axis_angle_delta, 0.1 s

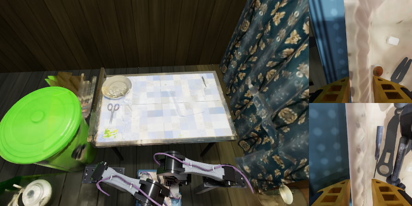R 4 -46 -275, -11 35 -93, -1 94 35, 24. L -36 110 -270, 19 -9 -98, -5 -100 8, 25. Camera -141 28 926, 54 3 -84, 3 -100 -1

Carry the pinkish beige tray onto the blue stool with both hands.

right position: -0.5 0.1 0.1; rotation: 0.22 0.92 0.33 1.5; gripper: 4.1
left position: -0.2 0.3 -0.3; rotation: 0.32 0.33 0.89 2.2; gripper: 4.1
